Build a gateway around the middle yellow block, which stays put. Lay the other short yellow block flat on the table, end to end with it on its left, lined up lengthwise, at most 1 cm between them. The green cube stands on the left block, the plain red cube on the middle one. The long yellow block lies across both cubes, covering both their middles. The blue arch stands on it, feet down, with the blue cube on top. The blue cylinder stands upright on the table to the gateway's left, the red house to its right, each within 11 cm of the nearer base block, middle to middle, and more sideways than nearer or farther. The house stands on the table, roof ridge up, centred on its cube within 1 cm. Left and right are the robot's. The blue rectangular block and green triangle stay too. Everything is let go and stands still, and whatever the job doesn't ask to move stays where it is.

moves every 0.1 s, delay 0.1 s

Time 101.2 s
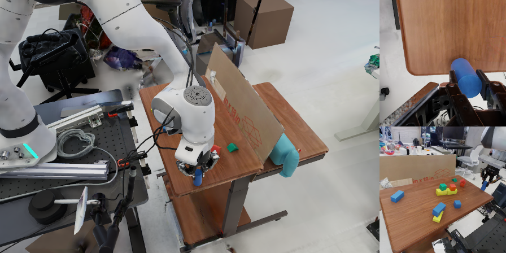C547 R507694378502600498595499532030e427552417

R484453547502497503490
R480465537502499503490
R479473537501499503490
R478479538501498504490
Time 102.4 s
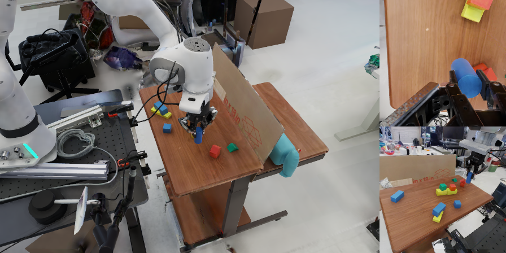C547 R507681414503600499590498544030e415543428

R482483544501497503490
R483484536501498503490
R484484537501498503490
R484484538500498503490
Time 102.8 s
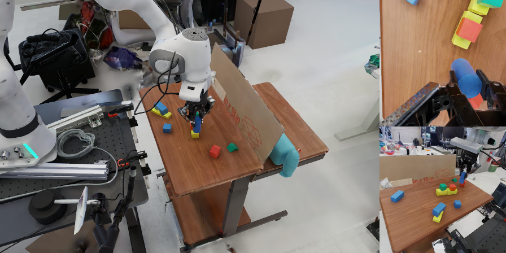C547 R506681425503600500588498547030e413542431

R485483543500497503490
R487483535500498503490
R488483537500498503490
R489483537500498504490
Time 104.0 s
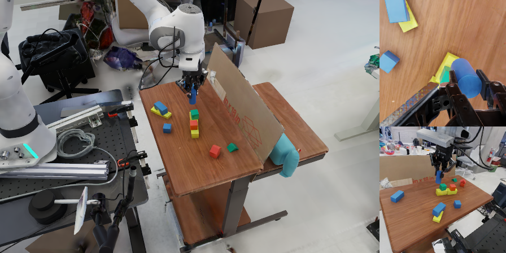C547 R502679463502600503581497559030e409544440

R495520528497498503490
R496516522497499502490
R498518515
R501517508
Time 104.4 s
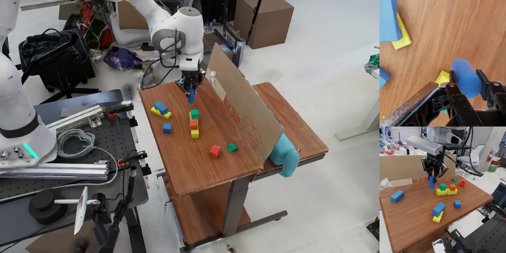C547 R501687470500600501579499562030e412549444

R502516505
R502515505
R502512505
R502505505
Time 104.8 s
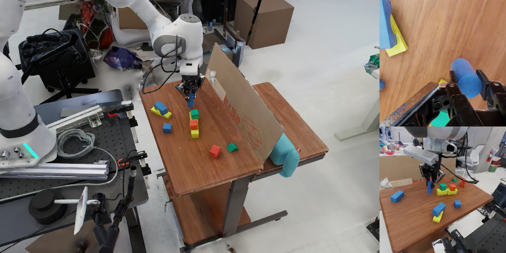C547 R500694471500600499578501562030e414553446

R503502504
R503500503
R502500503
R502501502
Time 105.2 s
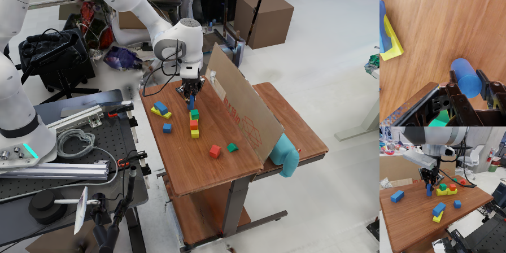C547 R501697472500600499578501562030e415555447

R501502502
R501500502
R501497503
R501495503
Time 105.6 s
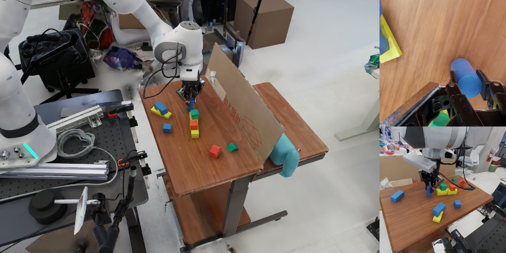C547 R501699472500600499579501562030e416556448

R501495503
R501495502
R501495502
R501495502
R500496501
R500496501
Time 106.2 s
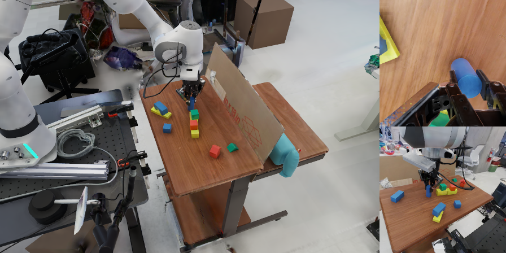C547 R501698472500600500579500561030e416556448

R499497500
R499497499
R498497499
R498497499
R498497499
R498497499
R497498499
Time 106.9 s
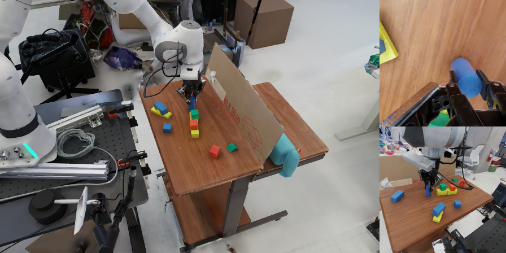C547 R502698472501600500580500560030e416556448

R497498499
R497499499
R497500498
R497500498
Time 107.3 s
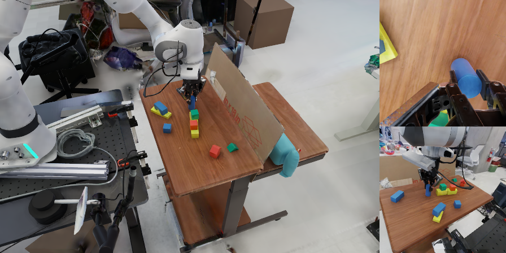C547 R502698473500600500580500560030e416556447

R497500498
R498500498
R498500499
hold
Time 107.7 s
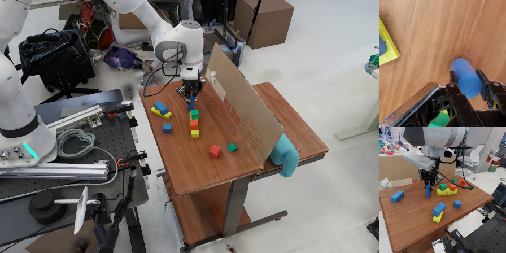C547 R501698472500600500580500560030e416556447

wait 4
R501502500
R501504500
R501504500500500500531
R501504500500500500531
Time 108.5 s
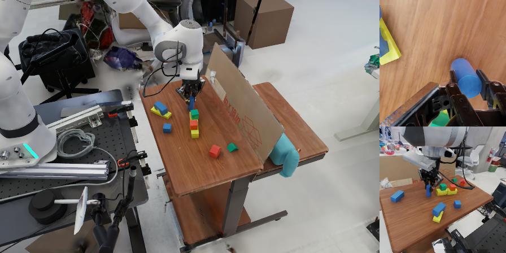C547 R501698472500600500580500560030e416556447

R502504500500500500530
R502503500500500500521
R502503500500500500512
R502503500
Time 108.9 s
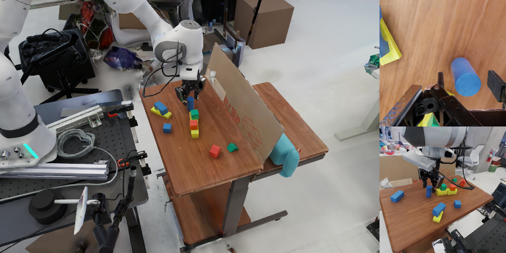C547 R501698472499600500580500560059e416556447

R502503500
R502503501
R502503501
R502503501
R502502501
R503501501
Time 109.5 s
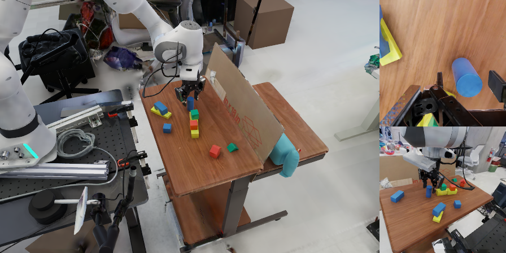C547 R500699472499600500580501560060e416556447

R503501501
R503490501
R502480501
R500463500
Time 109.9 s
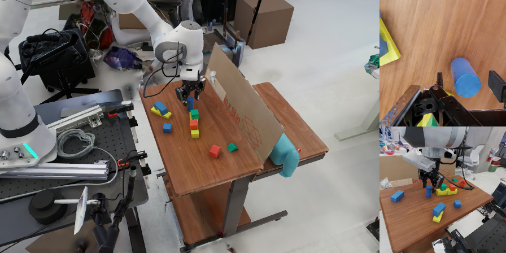C547 R502698473500600500580500560060e416555447

R497447498
R480449494499495500500
R462459491500491500500
R451473489499489501500
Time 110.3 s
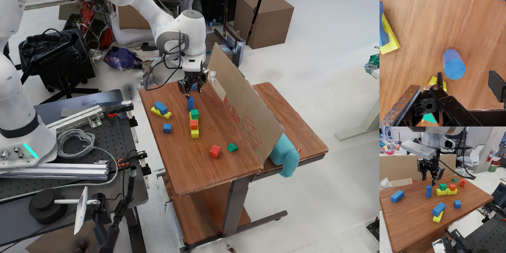C547 R503688473501600500578499563060e413551445

R442489485499486501506
R442498484500485500506
R444503484500485499500
R445506485501484499500
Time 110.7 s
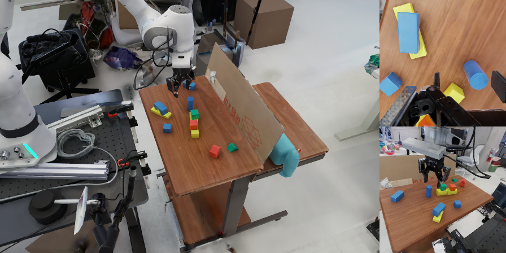C547 R490685471499600499570501571066e407543441

R449506486501485499500
R455504488501486498500
R462502489501488498500
R472498492501491498500
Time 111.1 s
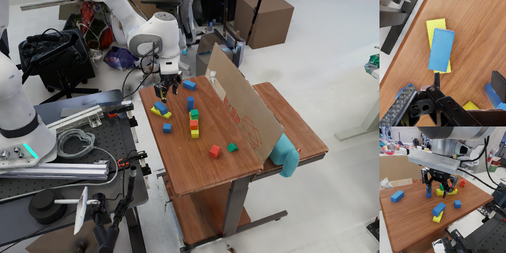C547 R476690468498600499559502581066e404540440

R479500493501494498500
R484502494501495498500
R486504495501496498500
R488505495501496498500
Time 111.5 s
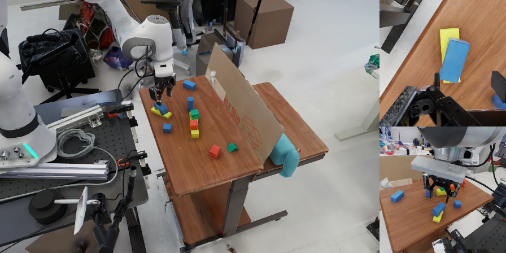C547 R472692467498600499556502583066e403539439

R490505495502497498500
R491506495502497499500
R492507494
R493508495
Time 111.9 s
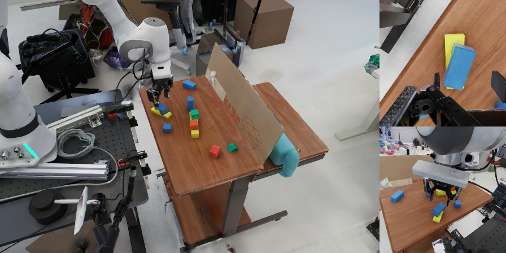C547 R470694467498600499554502584066e404539439

R494506496
R495504497
R496502497
R497500497
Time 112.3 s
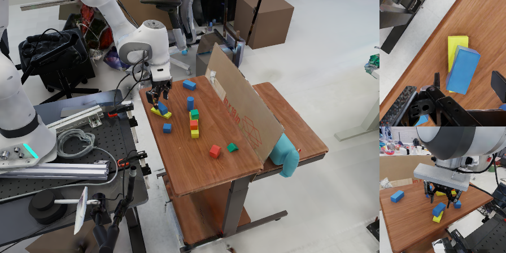C547 R469695466498600499553502584066e404540439

R497500497
R497500497
R497499498
R498498499
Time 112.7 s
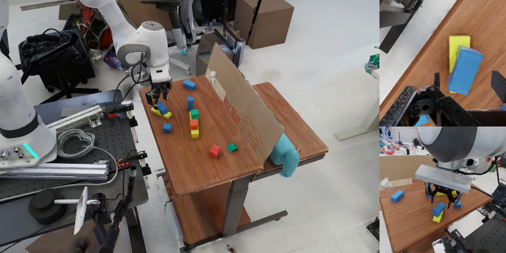C547 R469696466499600500553500585066e404540439

R498497500
R499497501
R499497501
R499497501
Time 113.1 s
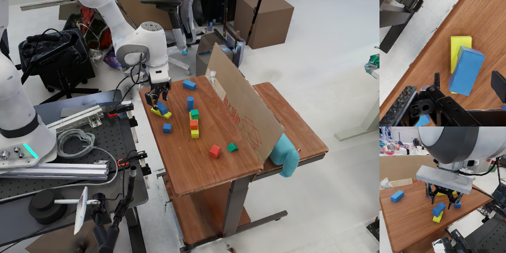C547 R469696465500600500553500585066e404540439

R499498500
hold
hold
hold
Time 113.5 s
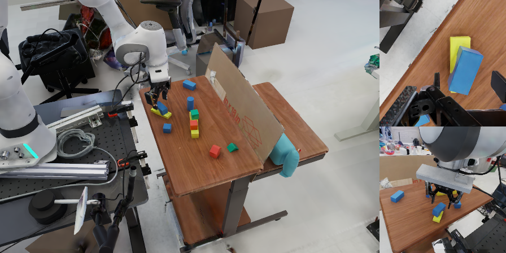C547 R468695466500600501553500585066e404540439

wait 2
R500509500
R500517500
R501528500
R503536499
R505533499
